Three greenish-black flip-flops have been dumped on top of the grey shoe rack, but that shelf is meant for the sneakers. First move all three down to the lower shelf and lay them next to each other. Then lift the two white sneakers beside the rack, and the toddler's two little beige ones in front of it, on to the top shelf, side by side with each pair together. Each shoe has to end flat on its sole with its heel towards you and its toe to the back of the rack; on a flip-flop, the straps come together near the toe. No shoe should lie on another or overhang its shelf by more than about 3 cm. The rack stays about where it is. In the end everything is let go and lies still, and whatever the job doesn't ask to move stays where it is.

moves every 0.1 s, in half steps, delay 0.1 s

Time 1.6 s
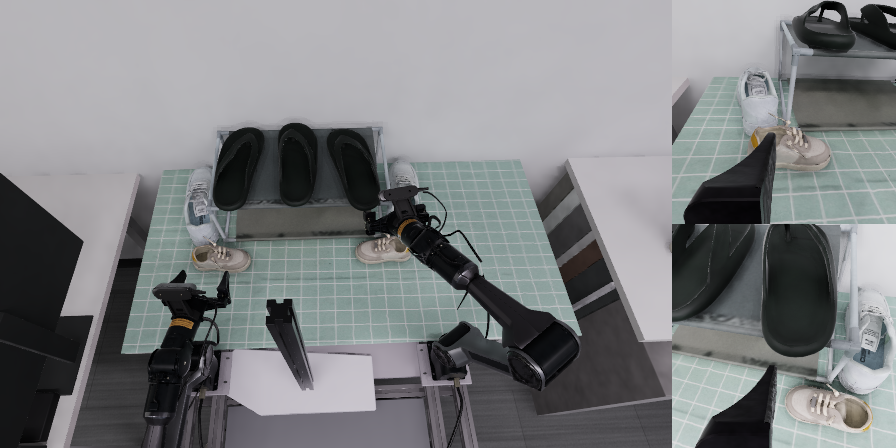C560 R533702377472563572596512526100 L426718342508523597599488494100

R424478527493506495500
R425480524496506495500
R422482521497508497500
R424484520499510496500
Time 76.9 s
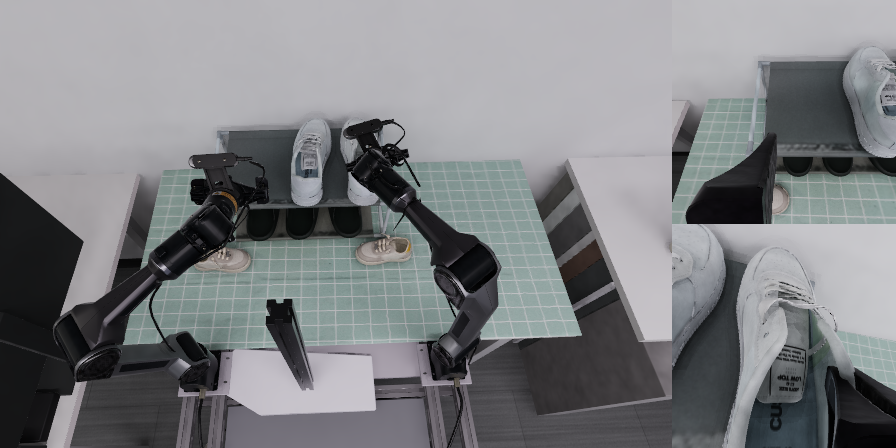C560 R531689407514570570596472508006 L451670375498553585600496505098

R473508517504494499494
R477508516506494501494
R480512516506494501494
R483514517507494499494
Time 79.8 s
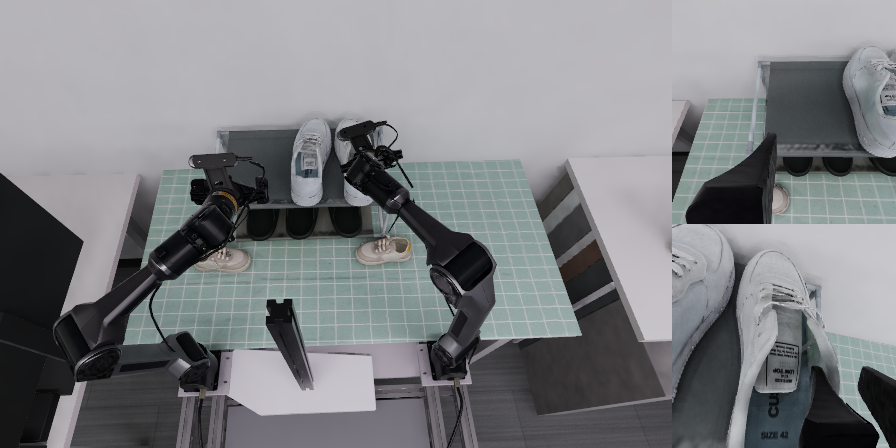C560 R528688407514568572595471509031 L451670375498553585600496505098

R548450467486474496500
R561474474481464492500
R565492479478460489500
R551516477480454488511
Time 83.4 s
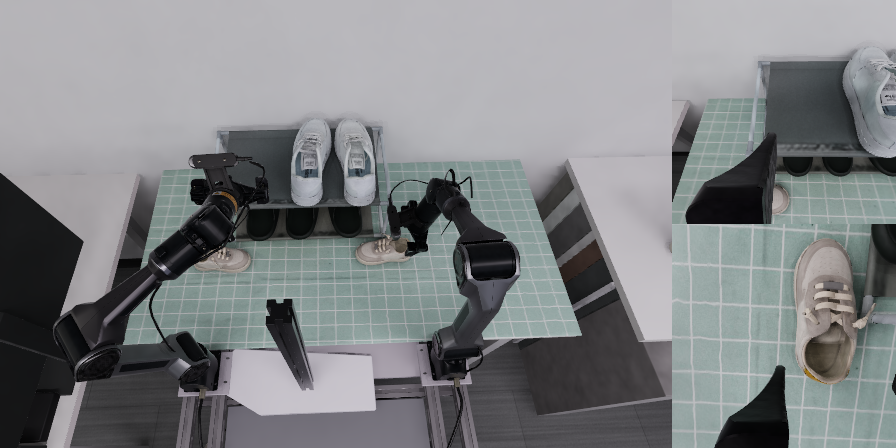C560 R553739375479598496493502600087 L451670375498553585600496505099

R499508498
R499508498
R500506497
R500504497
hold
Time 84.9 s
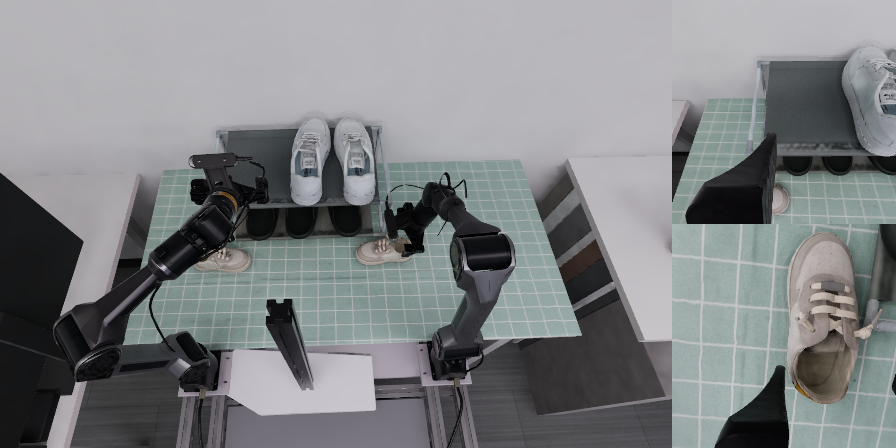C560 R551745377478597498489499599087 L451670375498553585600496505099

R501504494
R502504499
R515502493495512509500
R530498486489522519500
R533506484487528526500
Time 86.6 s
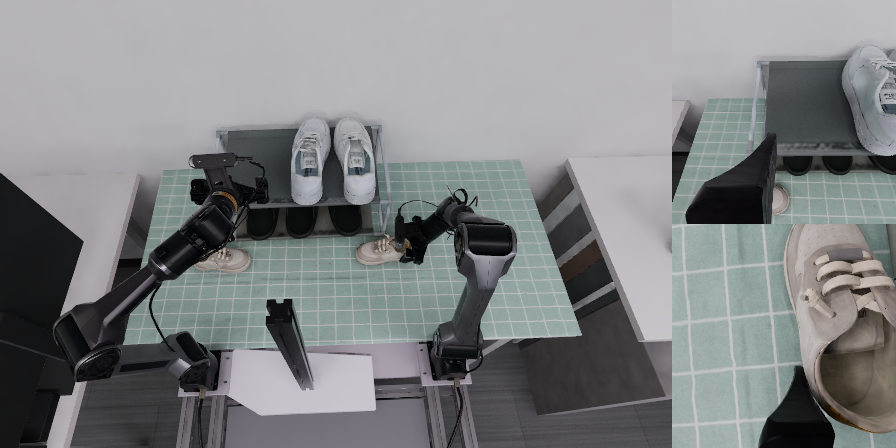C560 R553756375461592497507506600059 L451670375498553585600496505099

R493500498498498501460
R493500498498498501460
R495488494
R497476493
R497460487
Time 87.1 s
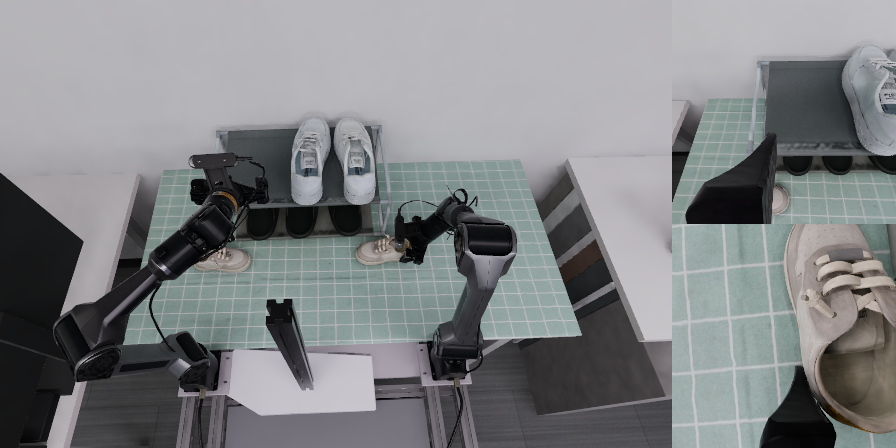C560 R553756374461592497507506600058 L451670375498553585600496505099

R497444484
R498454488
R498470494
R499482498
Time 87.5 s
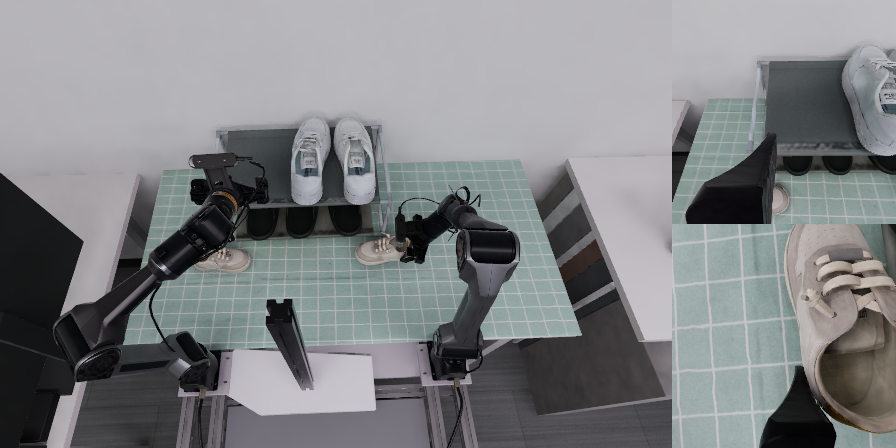C560 R553752372461592496506507600058 L451670375498553585600496505099

R498484501
R498484501
R498484501
R498486501
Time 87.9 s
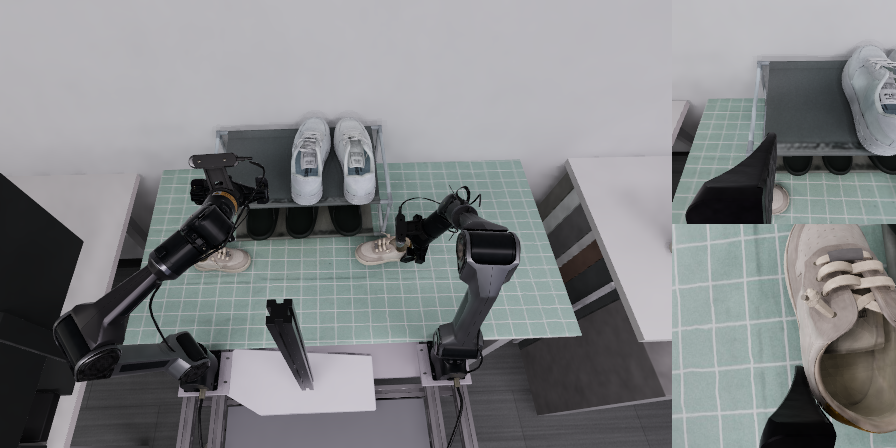C560 R553751372461592496506507600058 L451670375498553585600496505099

R500492503
R501496502
hold
hold
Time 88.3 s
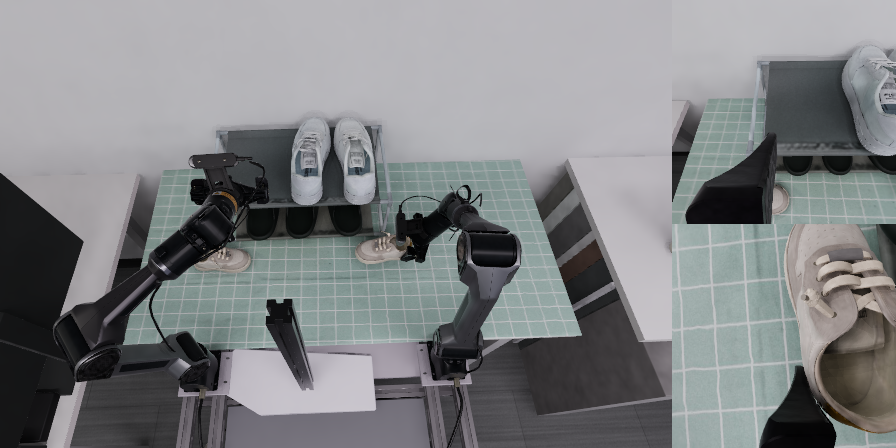C560 R553749372461592496506507600058 L451670375498553585600496505099

hold
R497484493499516496490
R495470484498532494490
R485464478497544493490
R480466478497548493490
R469472481497548493490
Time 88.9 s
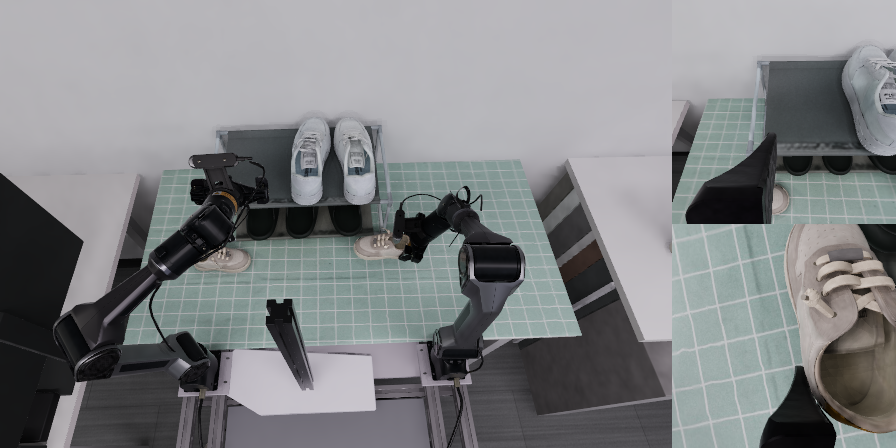C560 R552744370463593500519507598058 L451670375498553585600496505099

R463476486497550493490
R454482488497550493490
R448486490498552491490
R445492493498552491490
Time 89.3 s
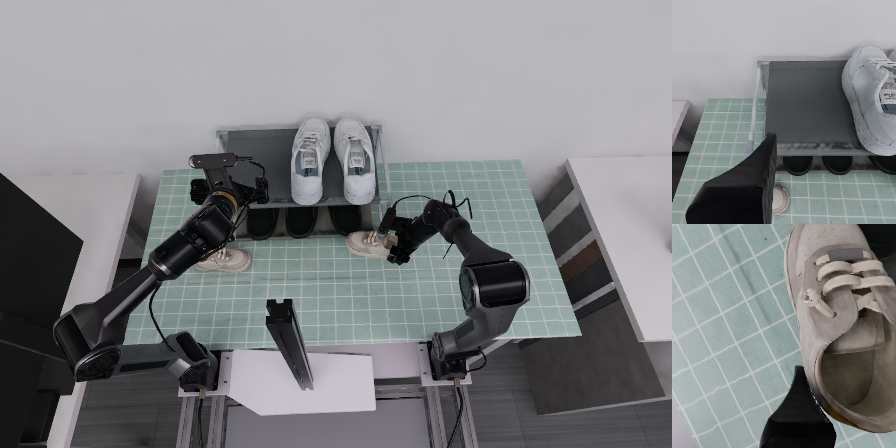C560 R544739366468594506543509590058 L451670375498553585600496505099

R443496492499552493490
R441500494501550494490
R438498496503550497490
R435498499506550498490
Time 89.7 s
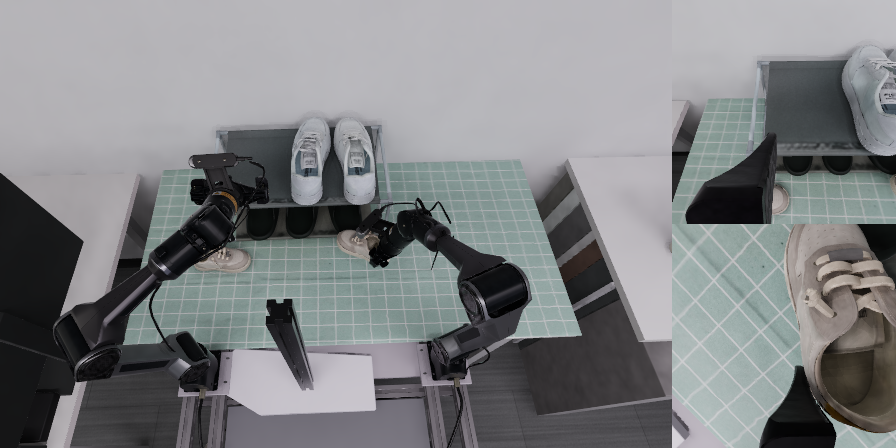C560 R533738362477597510569509572058 L451670375498553585600496505099

R433498500507550499490
R432502498508550501490
R431508497506550501490
R430512492507548502490
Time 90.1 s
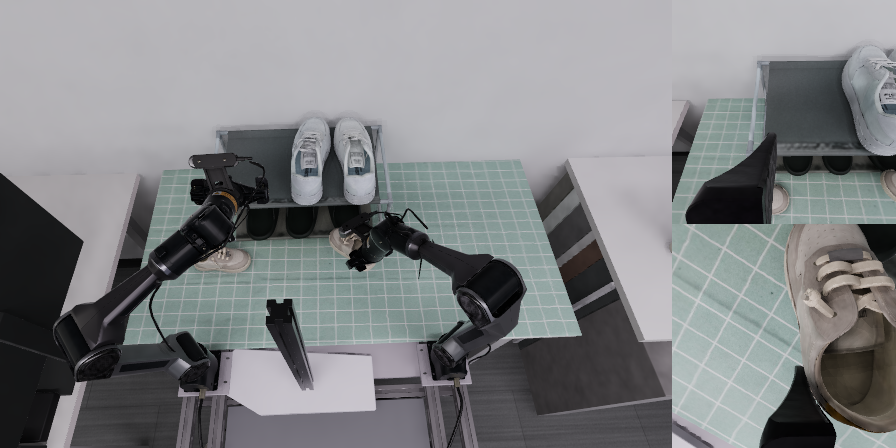C560 R523738359484597516586506551058 L451670375498553585600496505099

R428512491507548502490
R432518485508548501490
R433522484508548501490
R438526480507548499490
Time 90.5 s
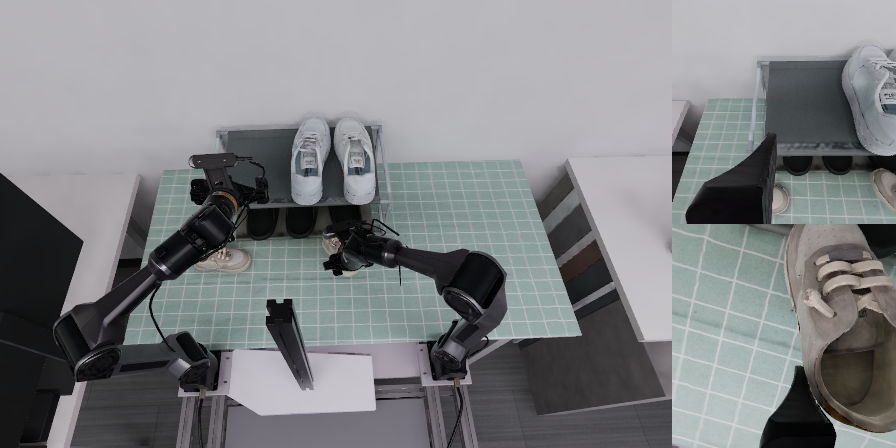C560 R511740355490597523596504526058 L451670375498553585600496505099

R441530481507548499490
R444534478510548500490
R446536477512548498490
R452538475512546498490
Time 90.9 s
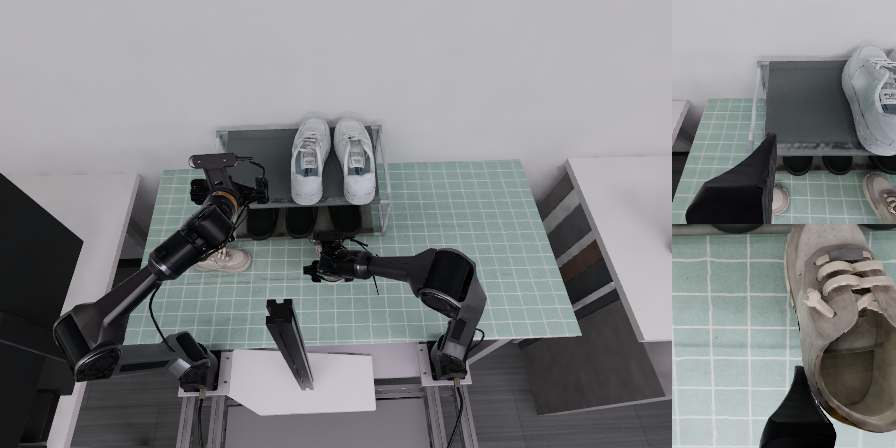C560 R501745351497596529600503499058 L451670375498553585600496505099

R460536479512540498490
R469530484510530500490
R479530493507522499490
R486530498507516499490
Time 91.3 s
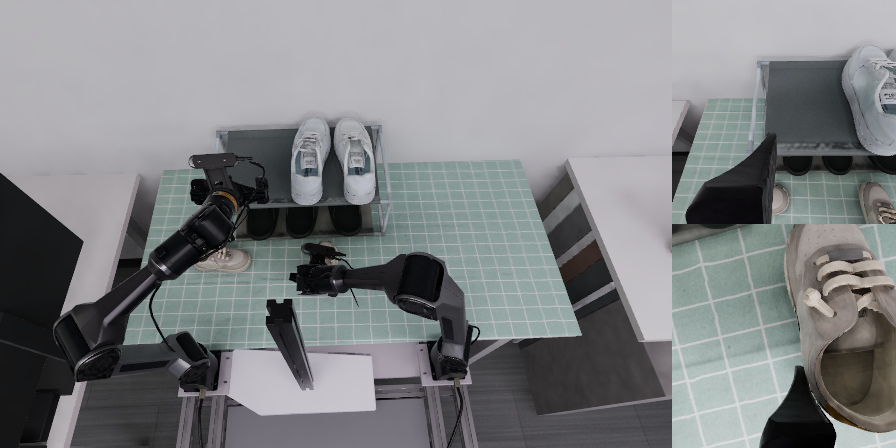C560 R494750347504594533598504479058 L451670375498553585600496505099

R488528502506512498490
R491526502506510498490
R493520503504506499490
R497520505
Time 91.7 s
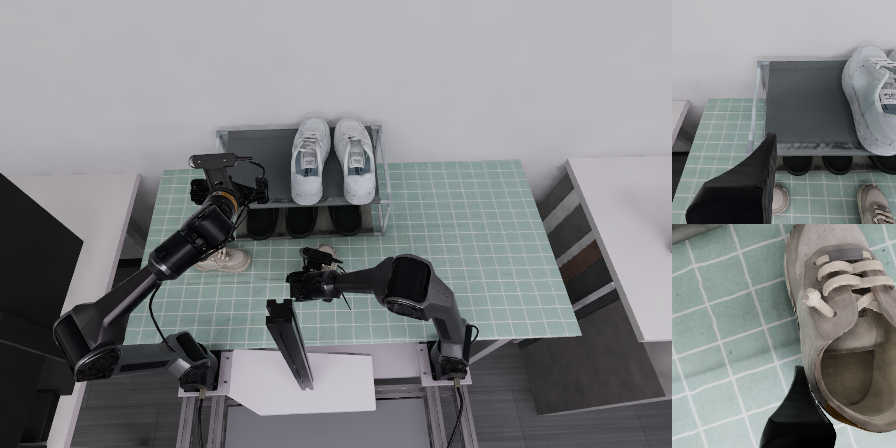C560 R492753346506593535595505470058 L451670375498553585600496505099

R499520508
R498522510
R496522511
R496518508
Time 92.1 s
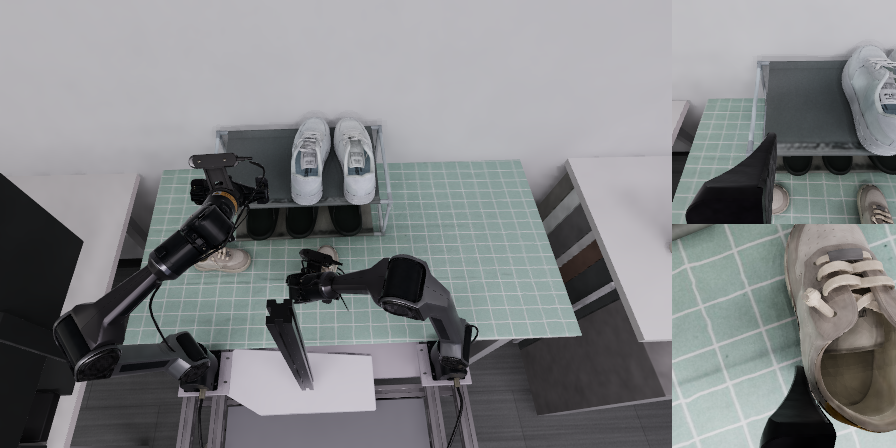C560 R492756346508593536595504468058 L451670375498553585600496505099

R497514505
R497514505
R497514505
R497514505
R497514505
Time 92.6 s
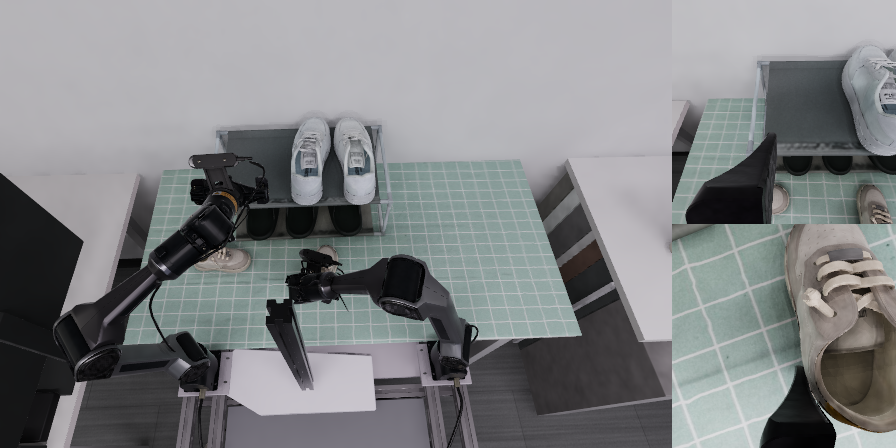C560 R492756346508593536595504468058 L451670375498553585600496505099

R498512504
R500510503
R501510502
R501510502
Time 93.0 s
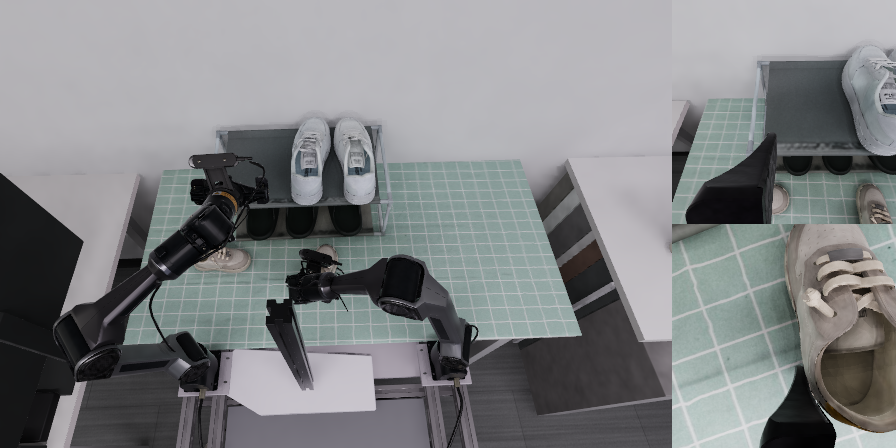C560 R492756347508593537595504469058 L451670375498553585600496505099

R501510502499498498518
R501508502499498498518
R501508502499498498515
R503498500
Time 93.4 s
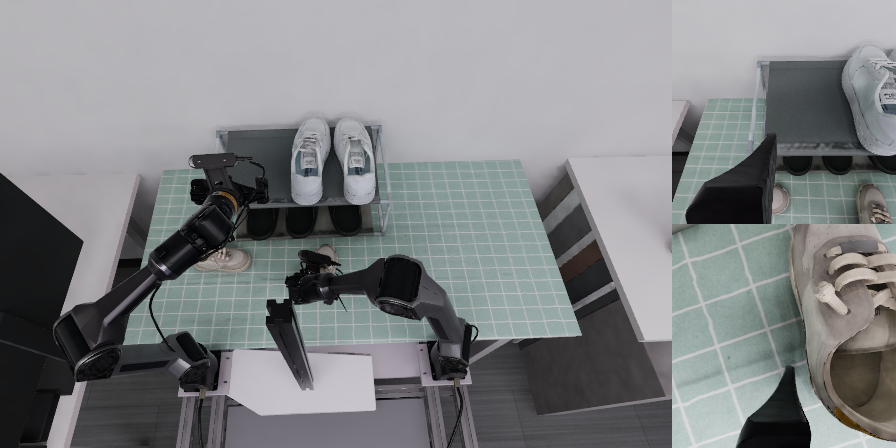C560 R491758347507593536595505470074 L451670375498553585600496505099

R504494499
R504494499
R504494499
R502480493
R501464489
R497444480
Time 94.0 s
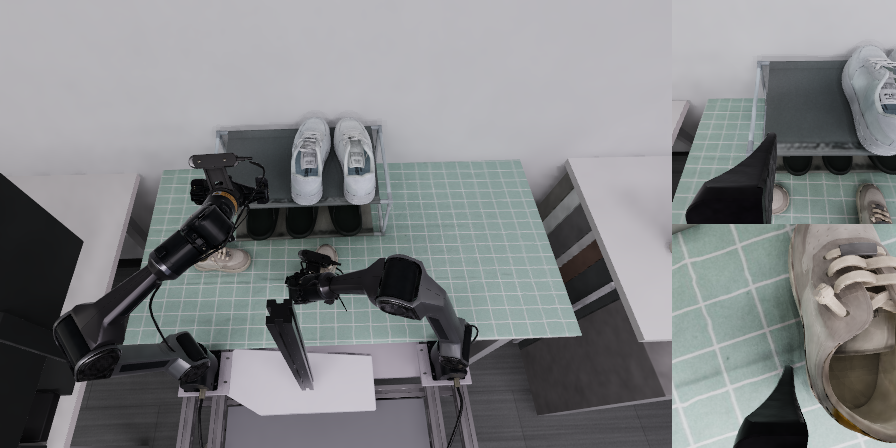C560 R492757347508593537595504470075 L451670375498553585600496505099

R490432472
R506426485500502500500
R528428503502502499500
R529448507
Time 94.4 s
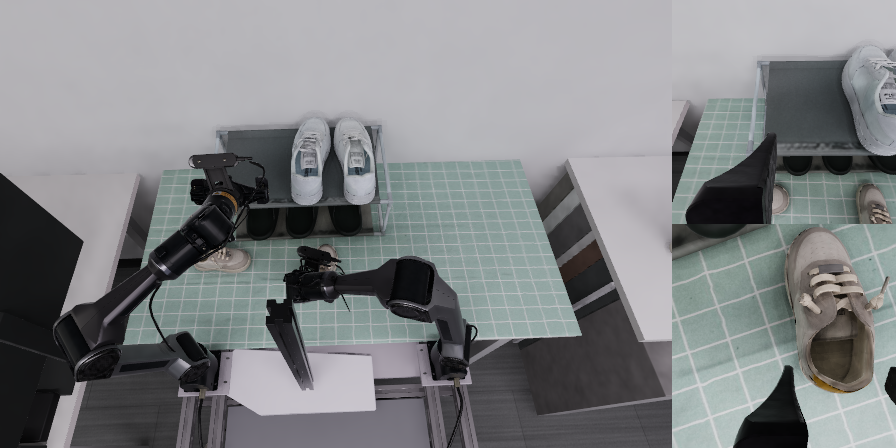C560 R492748345508592537595504470075 L451670375498553585600496505099

R542458520503502497500
R554462529505504496500
R563458537506504495500
R567454541506502495508 L517526492493504501500
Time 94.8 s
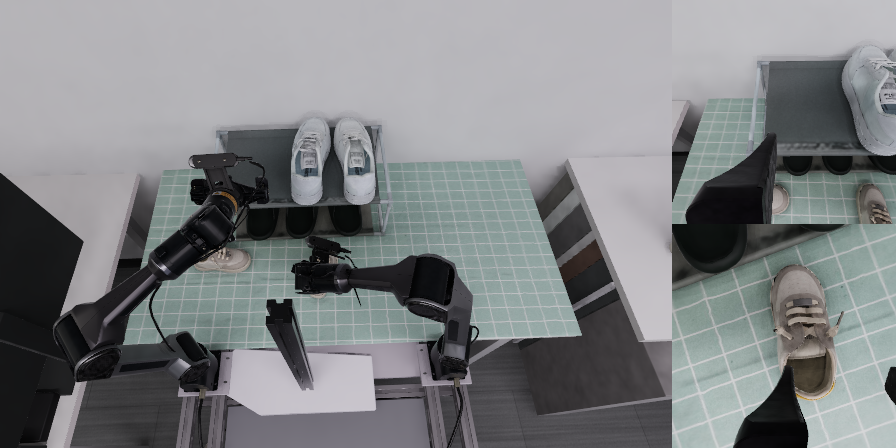C560 R499739349509591539595504469075 L451670375498553585600496505099

R567454541507502497508 L532550485487508503500
R568454540509502495500 L543568481481510502500
R567454539509502495507 L551576477480510501500
R568454537508502494506 L554580477477510500500
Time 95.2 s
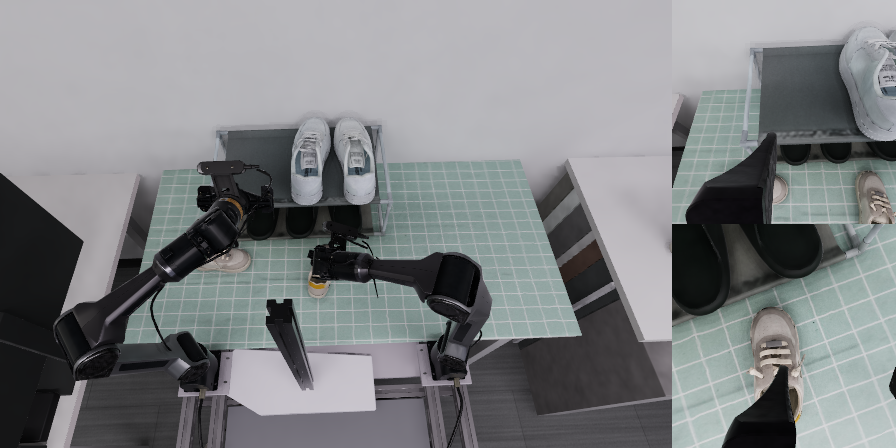C560 R508732355511590542595504468083 L453676373499557582600497503099

R568454537508502494500 L555580476477508500500
R570454536509502495507 L555578476477508500496
R570454536509502495507 L554578475478510502500
R569454535509502495500 L553578473478510502500
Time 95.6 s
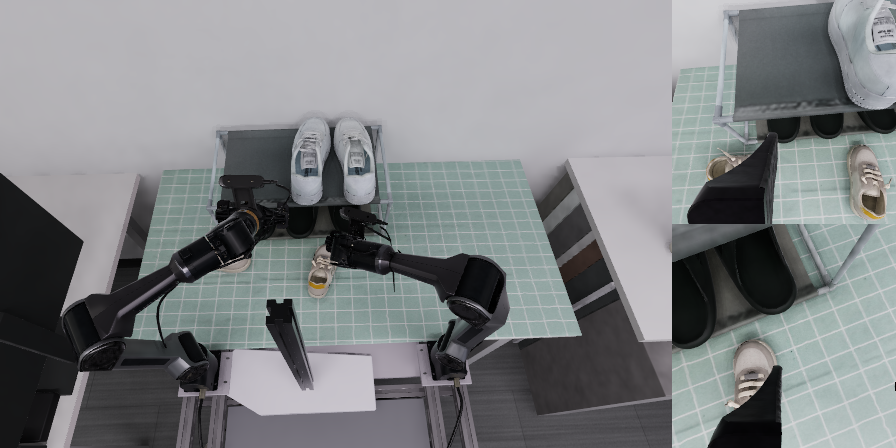C560 R519725362514587546594503467092 L460688369503567575600498498098

R569454535511502494500 L553580470478510502500
R570454533511502494500 L555580469480508501500
R570454533511502494500 L552578469480508501500
R571454531511502494500 L551576467480508501493
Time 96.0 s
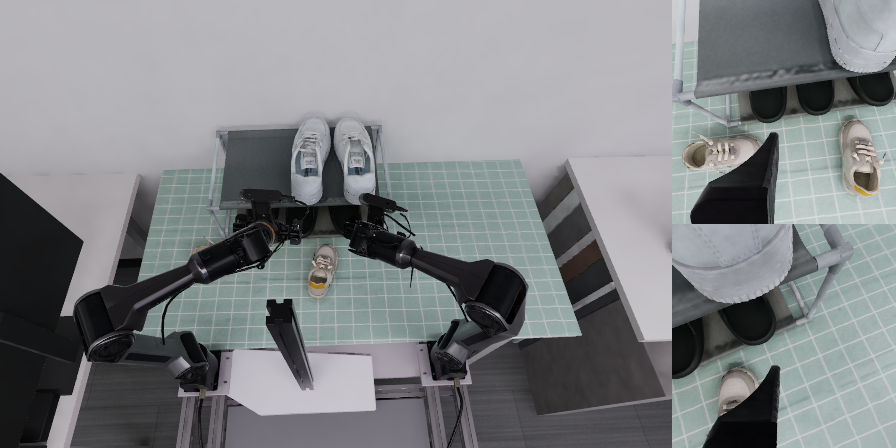C560 R530717368516584551594503465095 L468699365506574567600499493096

R571454531511502494500 L551576467478508502493
R571454531512502496500 L551576464478508502500
R571454528512502496500 L550578463478508502500
R569452529512500496500 L548578461481508502500
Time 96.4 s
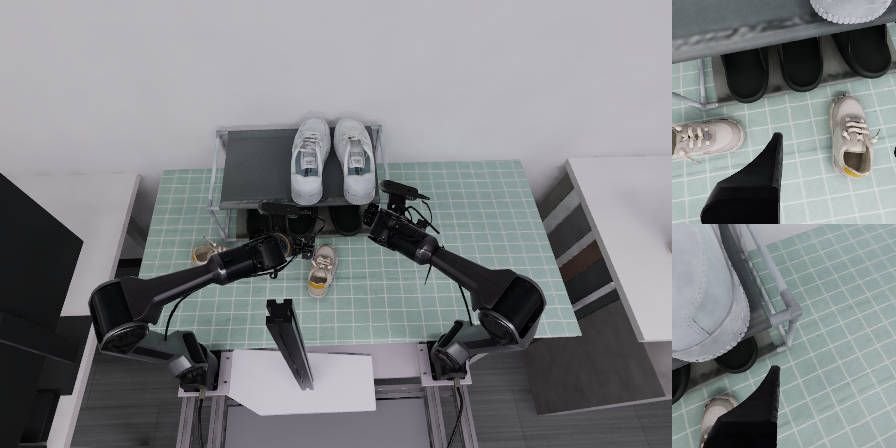C560 R544708374520580556593502463095 L476712359508582557599499488089

R567452529513500494500 L547578462481508502500
R542468520510498497500 L547578460481506502500
R516480513507498499500 L547576460480506501500
R498492507 L543572461481506502500
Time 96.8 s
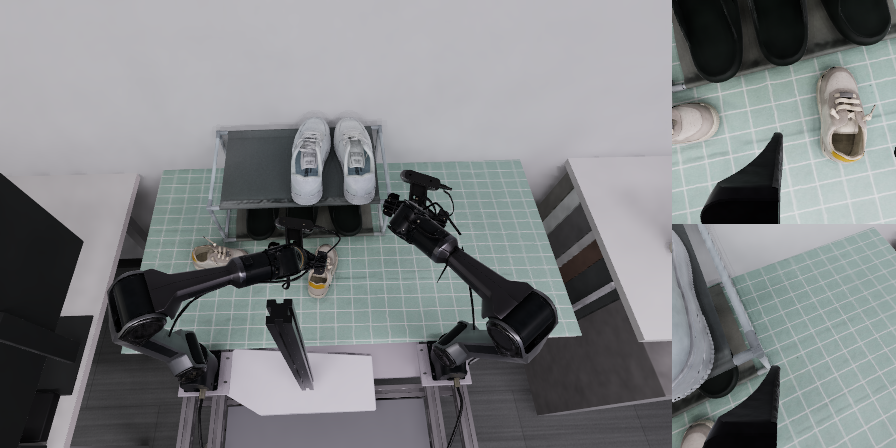C560 R554702377524577559592501461095 L483724353509587548599498484089

R494494505 L530554471486504501500
R494494505 L524546473488504502500
R494494505 L521540475488504502500
R494494505 L520540477490502503500
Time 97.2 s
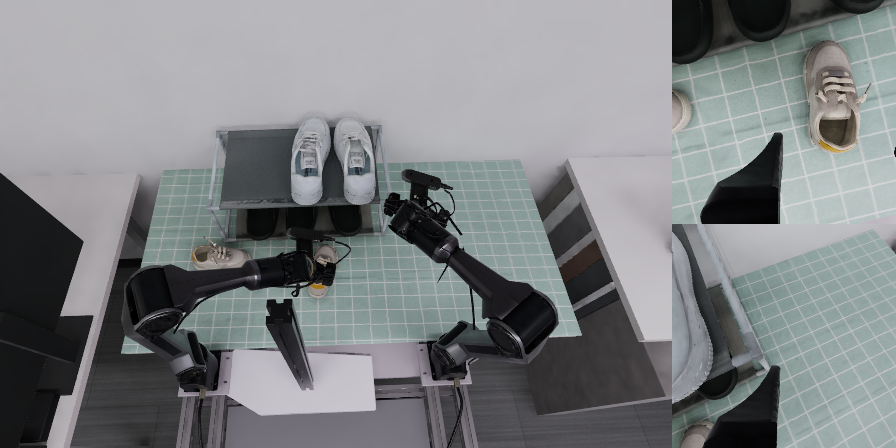C560 R555702377524577559592501461095 L488731350510590542598498482089

R495496504 L518536478491502502500
R497496503 L515532480494502502500
R497496503 L515526483493502501500
L510526484494502502500
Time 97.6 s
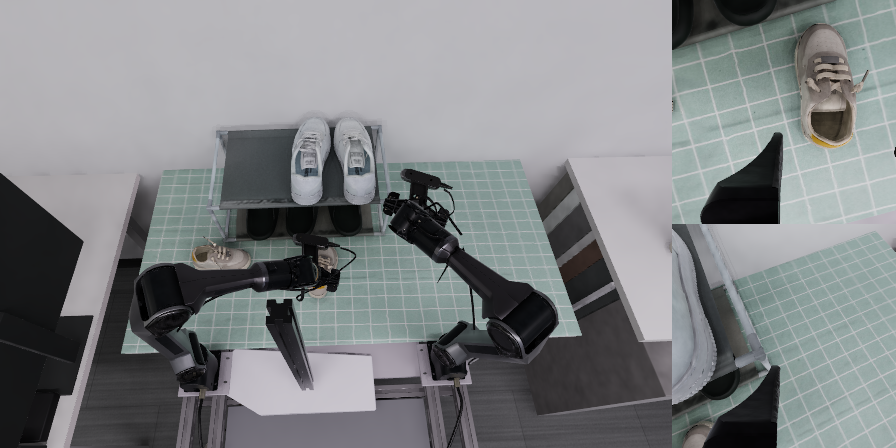C560 R554702377523576560593502462095 L491736347510592539598497480089

L510524484494502502500
L510524484494502502500
L509524485494502502500
L506518488
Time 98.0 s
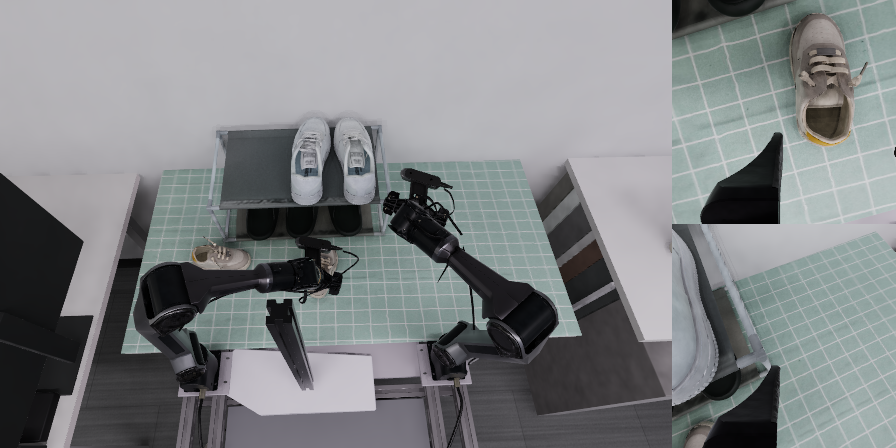C560 R554702378523576561593502462095 L492738346511592537598497479089

L504514489
L502512490
L501512492
L502510493
L501510492
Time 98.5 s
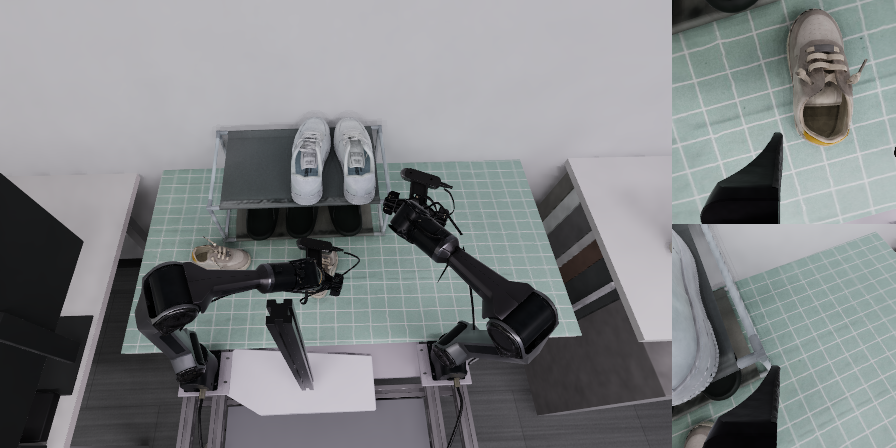C560 R554702378523576561593502462095 L493740345511593536598497479089

L501508494
L500506497
hold
hold
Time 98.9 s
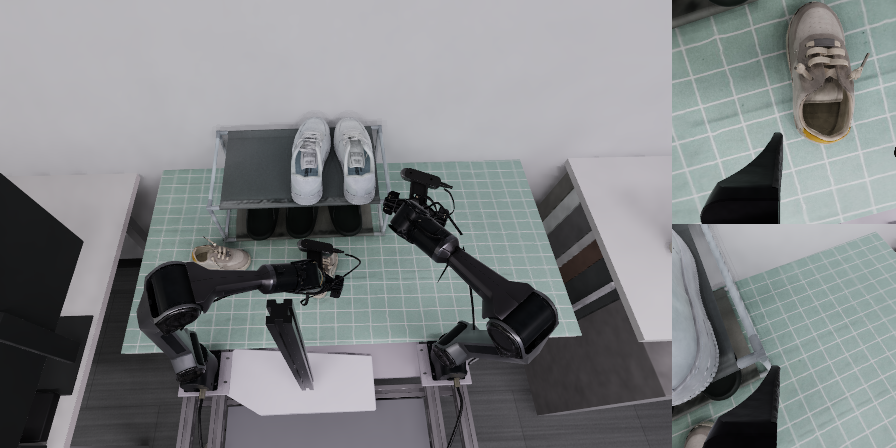C560 R554702378523576561593502462095 L493741344510593535598497479089

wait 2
L502524509507500499500
L503548520516500497500
L505564529520502497500
L506566533525502496500
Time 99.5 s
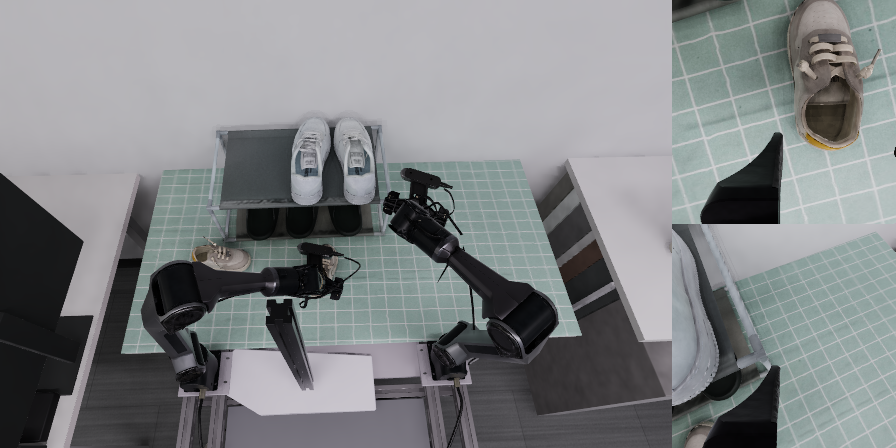C560 R554702378523576561593502462095 L493745345510592537598498479089

L508542527519502495500
L508528519510502497500
L508522517506502498500
L504520515
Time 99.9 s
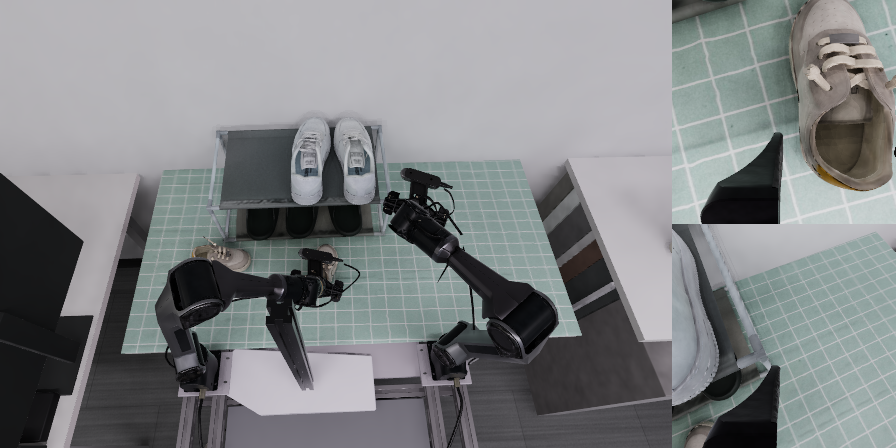C560 R554702378523576561593502462095 L493754348512588545598498478089

L500516516
L498508514503498500460
L499502511503498500460
L498498510503500500460
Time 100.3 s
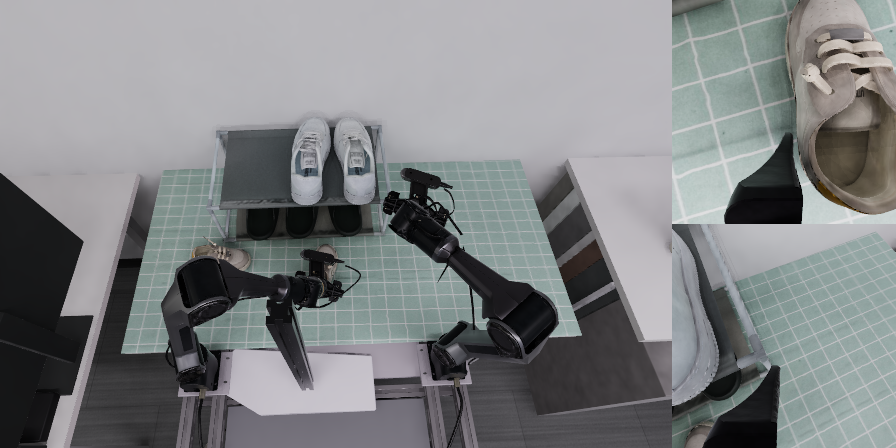C560 R554702378523576561593502462095 L494757349512588546597498477068

L498498510502500499460
L499498508502500499460
L499498508503500500460
L500484503498500501490
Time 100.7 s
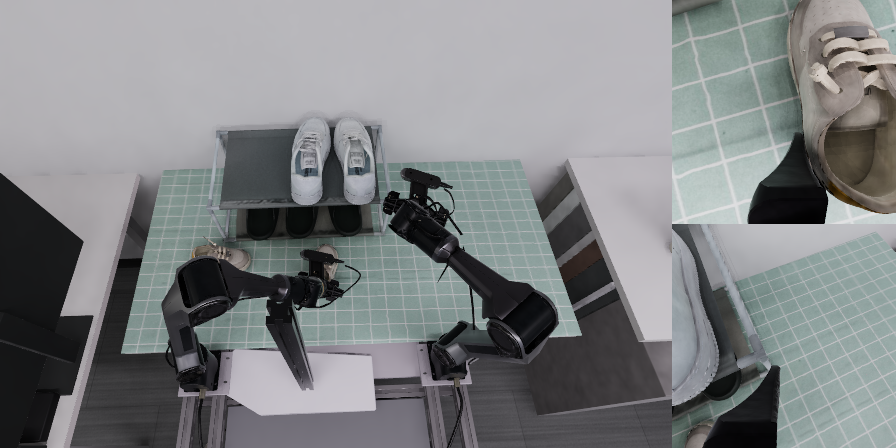C560 R554702378523576561593502462095 L494757350512588546597498478060

L499472498494500502490
L501456494490500503490
L500442490487498503490
L502450493490498500490
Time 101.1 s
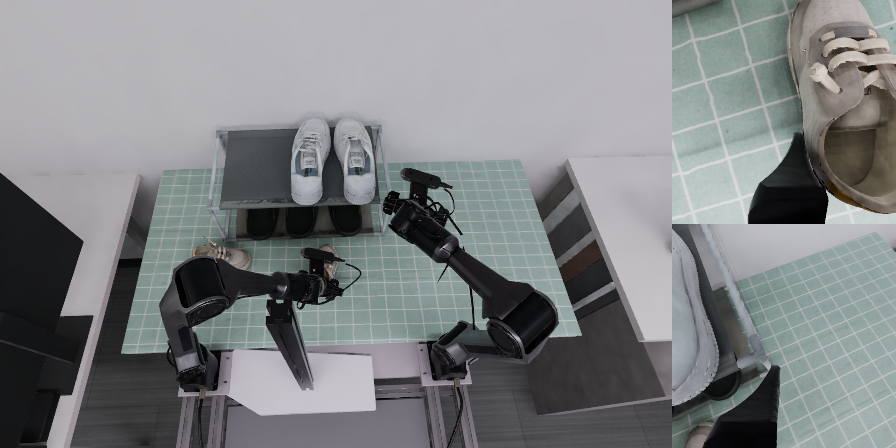C560 R554702378523576561593502462095 L494755349511590542597499477060

L502466496
L503478500
L503480503
L504480505
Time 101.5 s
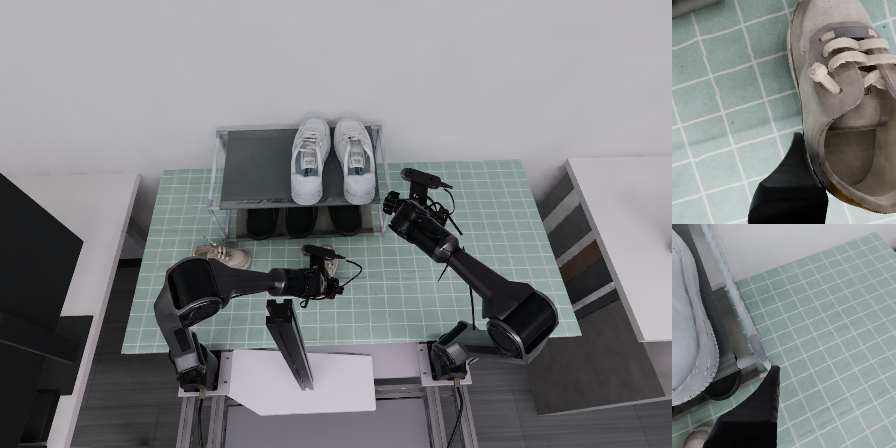C560 R554702378523576561593502462095 L493752348510592538597499477060

L505480503
L505484503
L504490502
L501496502
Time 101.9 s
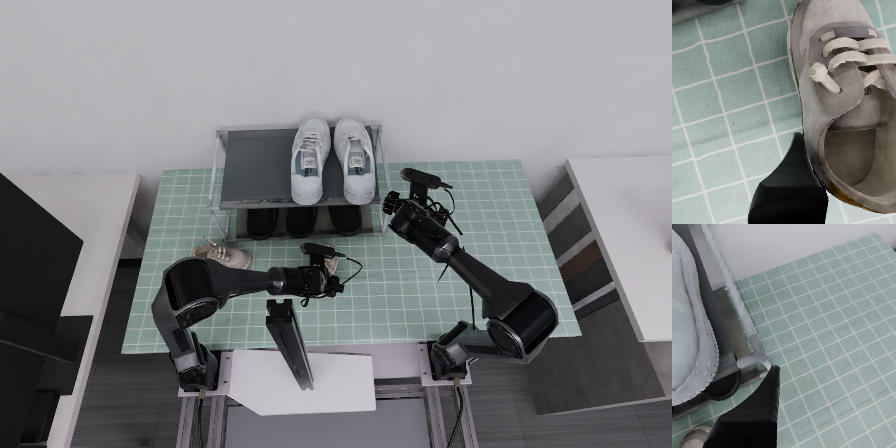C560 R554702378523576561593502462095 L494750348511591539597498478060

hold
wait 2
L477458500503498500490
L457416501504498499490
L439388500504498499490
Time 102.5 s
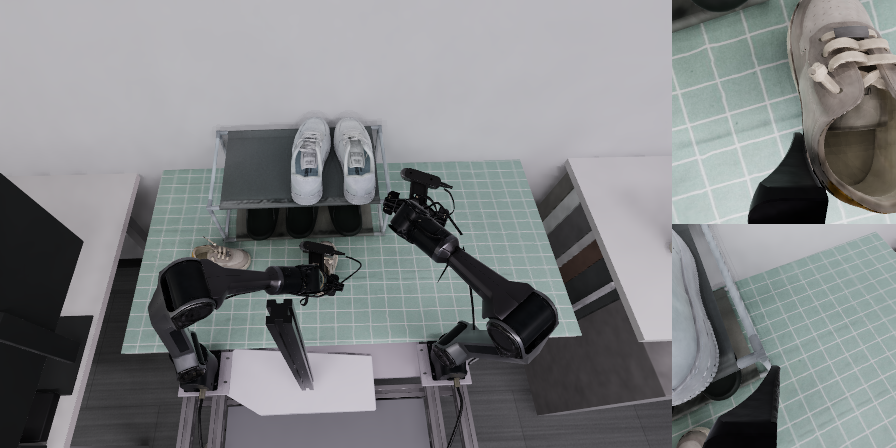C560 R554702378523576561593502462095 L494748348511591539597498478060

L428384499506498501490
L425386499
L424386502503498500490
L425388512504498499490
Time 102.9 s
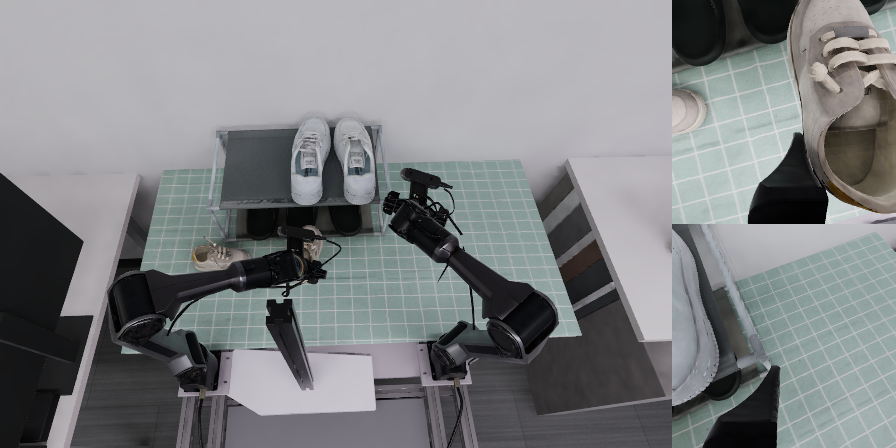C560 R554702378523576561593502462095 L483728349512589543598497479060

L421392520504498499490
L431418535506498501490
L441442548504496502490
L451458557
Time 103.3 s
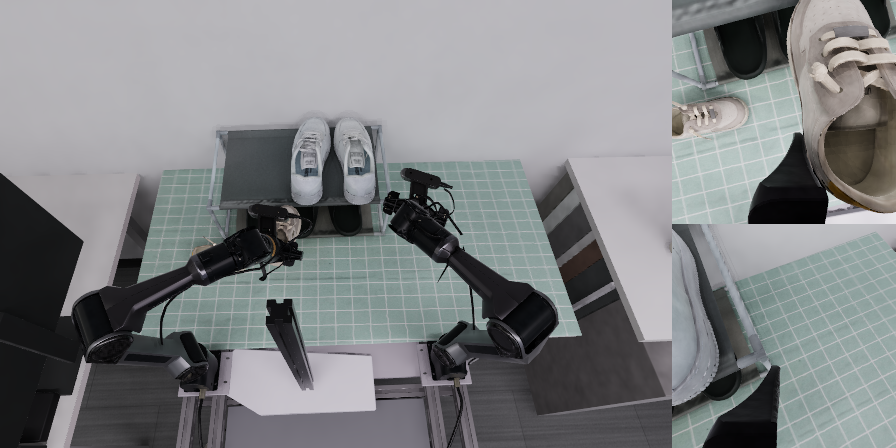C560 R554702378523576561593502462095 L469708353512588546598496482060

L470472542503498503490
L478478549
L480482562501498502490
L477484580503498503490
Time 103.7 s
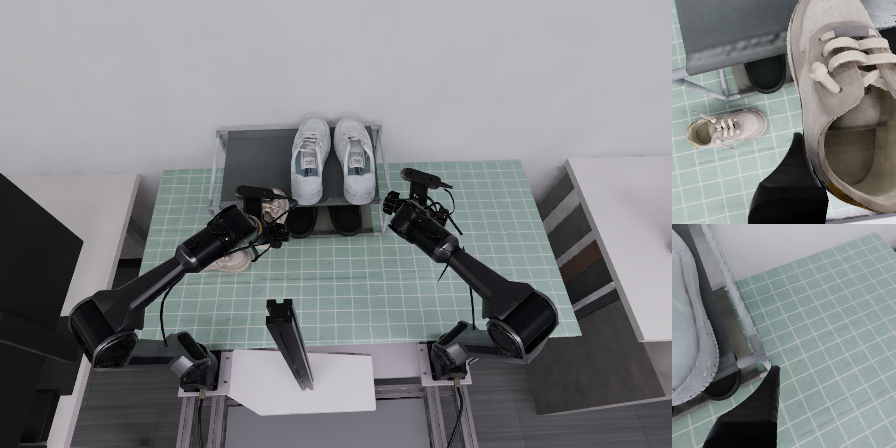C560 R554702378523576561593502462095 L463702361510587547599497484060

L486494562
L493500565
L499500575
L499500588
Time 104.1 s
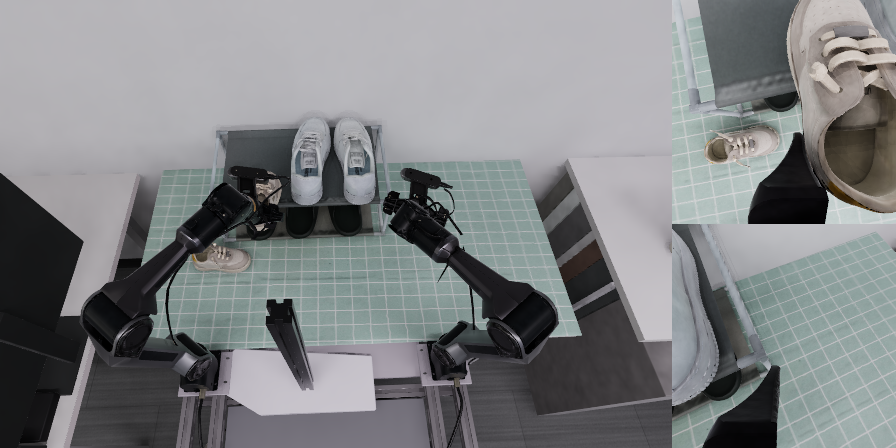C560 R554702378523576561593502462095 L459699371508587548599499486060

L501502568
L502510570
L504516579
L505518586503504497490
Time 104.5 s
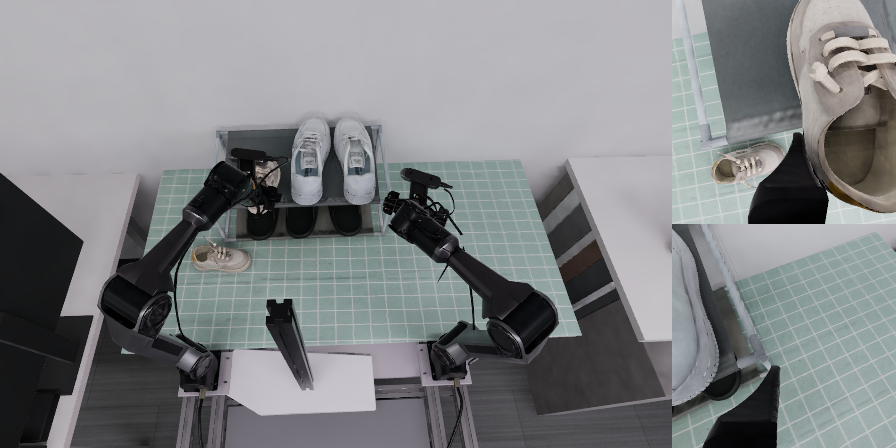C560 R554702378523576561593502462095 L457699384507588547599499486060

L505516570
L505522557
L508526548
L509530544502502499490
